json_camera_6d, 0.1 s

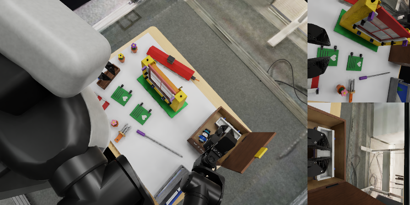R 322 115 1005, 58 -42 70, 71 68 -18, 14. L -187 -116 1030, 55 50 67, -49 84 -22, 22. Camera 1142, 0 -25 -97
{"right": {"position": [0.322, 0.115, 1.005], "rotation": [0.403, -0.602, -0.690, 0.710, 0.681, -0.179], "gripper": 0.014}, "left": {"position": [-0.187, -0.116, 1.030], "rotation": [0.671, 0.211, -0.711, -0.494, 0.842, -0.217], "gripper": 0.022}}

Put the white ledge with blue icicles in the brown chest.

{"right": {"position": [0.322, 0.115, 1.009], "rotation": [0.401, -0.599, -0.693, 0.711, 0.681, -0.177], "gripper": 0.000}, "left": {"position": [-0.187, -0.116, 1.030], "rotation": [0.671, 0.211, -0.710, -0.494, 0.842, -0.217], "gripper": 0.021}}
